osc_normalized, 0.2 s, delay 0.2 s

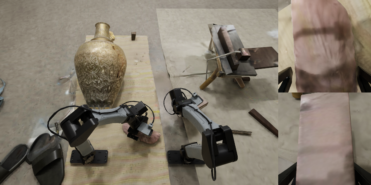R 261 -306 86, 36 -55 -75, -83 -56 1, 64. L 136 -23 26, -18 -38 -91, -90 44 -1, 97. Camera -139 -10 950, 51 1 -86, 1 -100 0

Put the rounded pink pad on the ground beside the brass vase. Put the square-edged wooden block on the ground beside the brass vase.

[0.000, 0.000, 0.000, 0.000, 0.000, 0.000, 0.09, -0.001, 0.004, -0.004, 0.000, 0.000, 0.000, -1.00]
